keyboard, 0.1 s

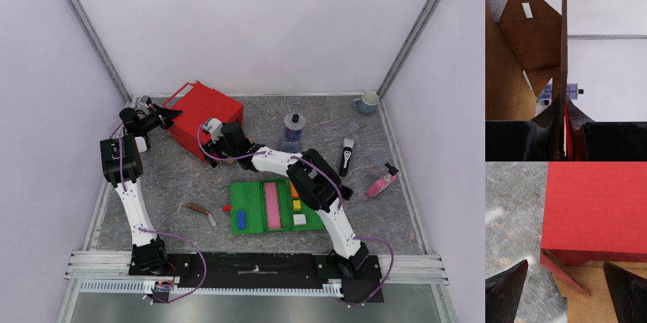R -147 894 569, -72 46 52, 58 0 81, 86. L -282 847 714, 76 1 65, 0 -100 0, 3. Camera 970, -3 87 50, 100 4 0

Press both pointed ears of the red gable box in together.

R> a1 f2 L> a1 f1 w1 x3
